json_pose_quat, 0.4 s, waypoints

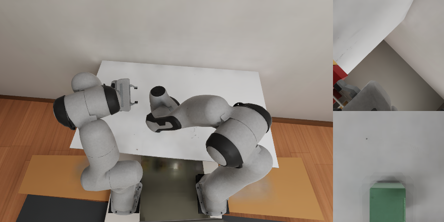R 353 64 115, 0 0 -100, 100 1 0, 77. L 480 209 176, 0 -100 0, 71 0 71, 77. Camera -134 26 1067, 49 0 -87, 1 -100 1
{"right": {"position": [0.353, 0.064, 0.115], "rotation": [0.001, -0.703, -0.711, -0.001], "gripper": 0.077}, "left": {"position": [0.480, 0.209, 0.176], "rotation": [0.653, 0.654, 0.269, -0.272], "gripper": 0.077}}

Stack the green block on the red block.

{"right": {"position": [0.354, 0.064, 0.025], "rotation": [-0.001, -0.704, -0.710, 0.000], "gripper": 0.078}, "left": {"gripper": 0.078}}
